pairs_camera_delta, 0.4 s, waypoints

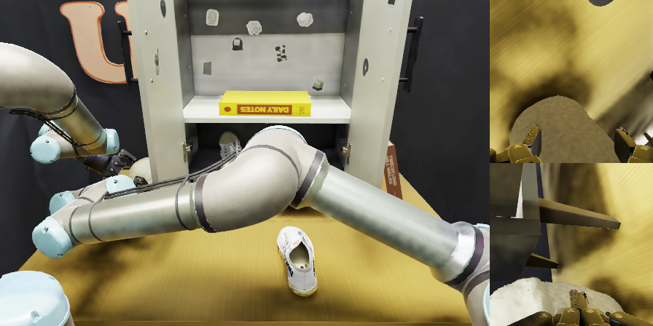R -280 101 1061, 42 0 91, -14 99 6, 0. L -367 64 1166, 77 54 34, 37 -81 45, 70. Camera 591, -2 -92 -40

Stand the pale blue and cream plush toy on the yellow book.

R: position x=-1 y=-3 z=-1 rotation rx=+0.1 ry=-0.1 rz=+0.1 grip=-1 | L: position x=+0 y=+1 z=+0 rotation rx=+0.1 ry=+0.0 rz=+0.0 grip=+1
